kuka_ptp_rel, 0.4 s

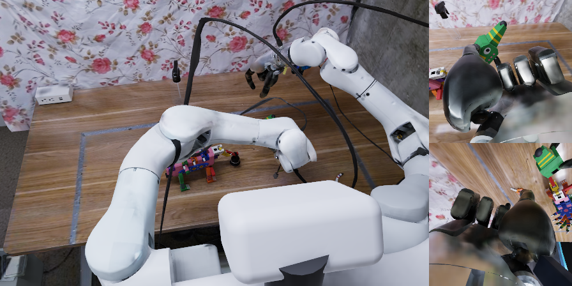R joints 3 -53 -47 -102 -19 -1 60, 624 -146 287, -10 12 -99, -95 -31 6, 37, tips 0 -148 240, 1 -194 241, 9 -149 145, 31 -152 139, 49 -153 126. L joints -32 -11 107 -83 72 -53 -54, 525 -155 187, 95 30 -7, 15 -66 -73, 39, tips -35 147 227, -34 198 225, -17 158 128, 3 162 122, 21 171 111. Camera -174 120 1060, 61 -9 -78, -15 -99 0

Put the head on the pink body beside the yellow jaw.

R: GRIP(39.0)
L: PTP_REL {A1 -0.65, A2 3.44, A3 0.36, A4 -2.00, A5 2.58, A6 0.04, A7 2.81}
L: GRIP(0.0)
